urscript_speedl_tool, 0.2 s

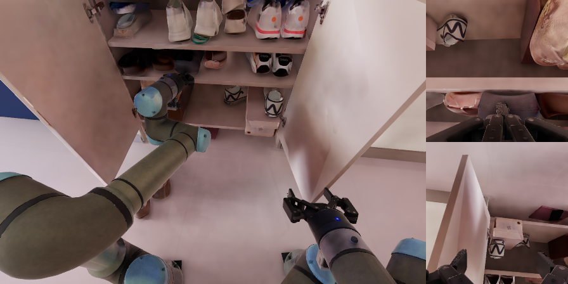R 238 500 229, 7 51 86, -100 6 4, 88. L -128 442 722, 23 28 93, -97 0 23, 1. Camera 746, -3 78 63, 100 3 0

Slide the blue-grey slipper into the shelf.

speedl(in_tool([0.000, 0.000, 0.000, 0.00, 0.00, 0.00]), a=5) # right
rq_move(0) # right
speedl(in_tool([-0.031, 0.017, 0.105, 0.00, 0.00, 0.00]), a=5) # left
rq_move(254) # left
